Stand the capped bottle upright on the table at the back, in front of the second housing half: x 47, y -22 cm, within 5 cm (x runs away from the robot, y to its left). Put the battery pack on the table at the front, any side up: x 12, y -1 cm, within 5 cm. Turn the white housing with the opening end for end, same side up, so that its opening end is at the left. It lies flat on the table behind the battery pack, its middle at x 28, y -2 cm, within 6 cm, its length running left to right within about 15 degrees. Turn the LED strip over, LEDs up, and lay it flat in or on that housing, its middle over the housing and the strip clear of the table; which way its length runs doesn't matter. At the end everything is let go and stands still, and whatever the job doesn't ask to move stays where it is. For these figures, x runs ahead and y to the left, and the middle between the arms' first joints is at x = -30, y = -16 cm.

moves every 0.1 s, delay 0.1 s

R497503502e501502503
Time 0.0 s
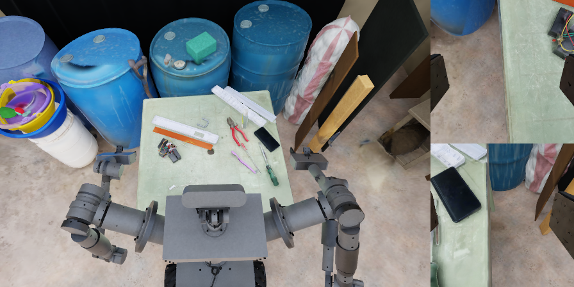C563 R612788390499562579600502500078e613765242 L392788382500583556600499501078e388781268

R491508508500501502500e501507509
R479517517498501505500e503516520
R466524525497501507500e504523532
R454527532497500506500e504526541
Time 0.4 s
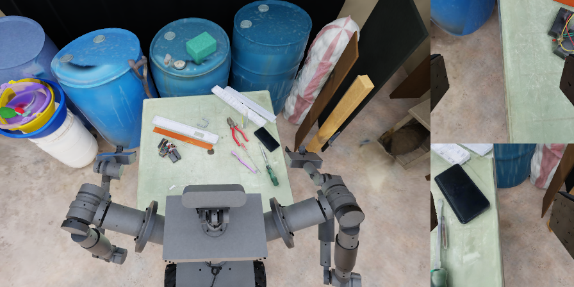C563 R603796396495565576600510498078e614770251 L392788382500583556600499501078e388781268

R445528536497500505500e504527549
R439525540498500503500e503527556
R437519541e501524562
R438510542502500497500e498520565
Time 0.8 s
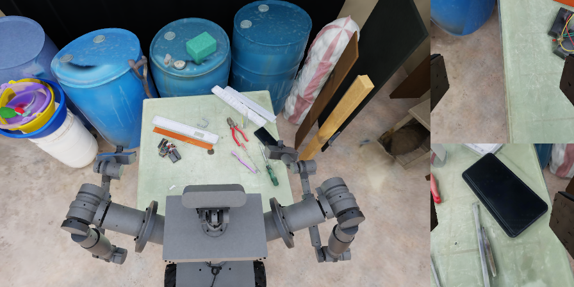C563 R578809410492568573599515497078e614780273 L392788382500583556600499501078e388781268

R442502543505501494500e496515568
R447492543508501493500e494510566
R455484541510502493500e493505561
R463478538512502493500e492501555
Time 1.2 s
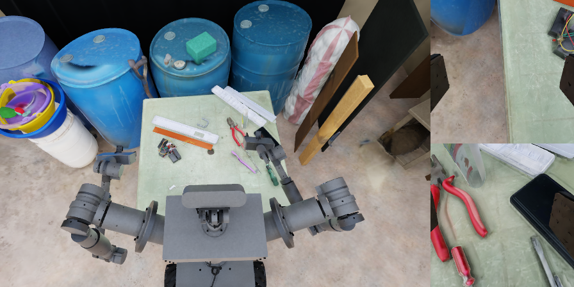C563 R555808427501562579600506494078e612785298 L392788382500583556600499501078e388781268

R471476531512502493500e493498544
R479479523510501495500e494497532
R487485514506500498500e496498518
R496493505e498499506
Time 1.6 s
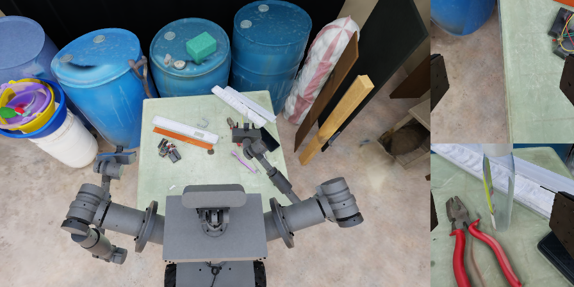C563 R546801436506551586600500493078e609785313 L392788382500583556600499501078e388781268

R499497501
hold
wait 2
R501502505
R503507509501498500500
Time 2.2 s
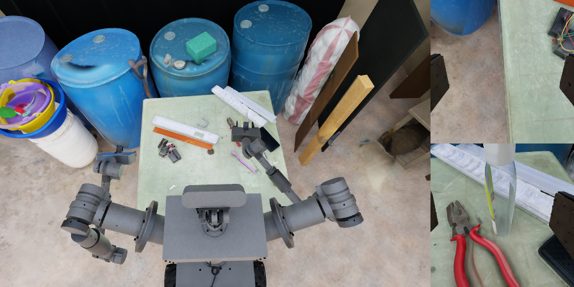C563 R546801437507551586600500493078e610784315 L392788382500583556600499501078e388781268

R504508511
R504508511500498500500
R503508510
R504508511500498500500
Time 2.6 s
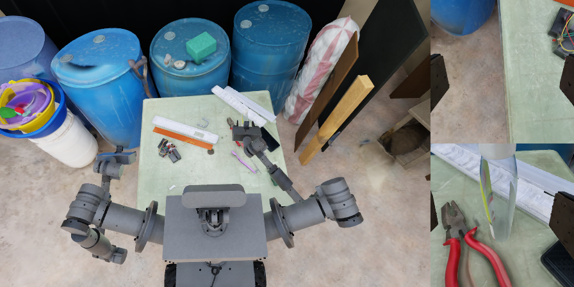C563 R547805441504550586600500495078e612784316 L392788382500583556600499501078e388781268

R503508511
R503505507500498500500
R501504508500499500484
R501506511500500500484
